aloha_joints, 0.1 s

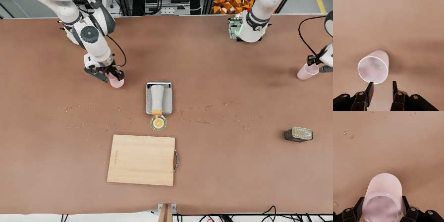R joints -3 0 39 -154 2 154 64, 328 -278 91, 0 0 -100, -48 -87 0, 64. L joints 60 -14 -30 -153 9 134 23, 296 763 156, -21 12 -97, 2 -99 -12, 35. Camera 853 25 1063, -32 -2 -95, 0 100 -2
[1.054, -0.236, -0.521, -2.670, 0.153, 2.343, 0.399, 0.41, -0.048, 0.002, 0.680, -2.684, 0.041, 2.682, 1.114, 0.75]

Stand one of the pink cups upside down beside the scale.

[1.060, -0.222, -0.526, -2.665, 0.157, 2.346, 0.395, 0.41, -0.048, 0.002, 0.680, -2.684, 0.041, 2.680, 1.114, 0.27]
